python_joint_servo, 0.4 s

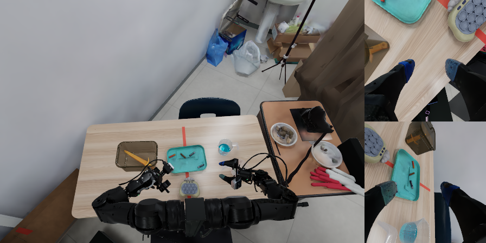R joints 19 73 -61 80 -11 -12 59, 240 -167 200, 33 90 -26, 55 4 84, 67. L joints -31 -64 63 120 -53 2 59, 216 129 145, 22 -26 -94, -79 -62 -2, 47. Camera -109 45 1244, 53 -2 -85, -4 -100 0
right.servo_j([0.329, 1.281, -1.073, 1.398, -0.186, -0.207, 1.032])
right.gripper.move(0.067)
left.servo_j([-0.540, -1.124, 1.092, 2.099, -0.932, 0.035, 1.022])
left.gripper.move(0.047)

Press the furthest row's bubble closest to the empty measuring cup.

right.gripper.move(0.068)
left.servo_j([-0.488, -1.272, 1.062, 2.109, -0.990, -0.026, 0.858])
left.gripper.move(0.060)
